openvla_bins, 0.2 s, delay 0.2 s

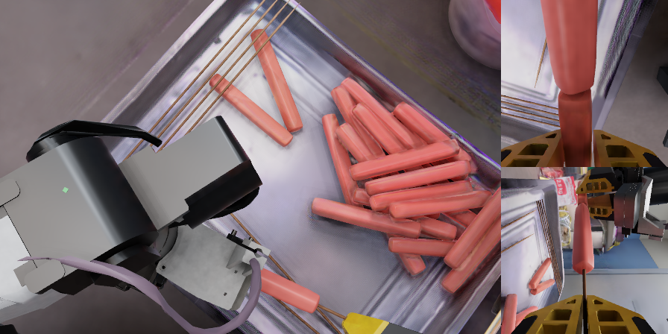R 95 145 602, -76 -63 18, 0 -27 -96, 1. L -86 60 629, 2 12 99, -43 90 -10, 17. Camera 1001, 0 -26 -97

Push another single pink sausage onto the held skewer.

128 128 128 128 128 128 0 130 129 128 128 127 128 36
